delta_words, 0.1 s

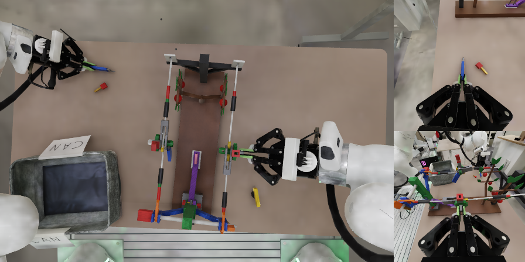R 101 646 -38, -86 50 8, 8 -3 100, 10. L -359 835 224, 70 70 -14, -17 -4 -99, 8. Camera 852, -2 100 2, 100 2 0

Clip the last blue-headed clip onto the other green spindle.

R right 0 tipaway 0 close 10 L left 1 up 4 tipaway 0 close 7
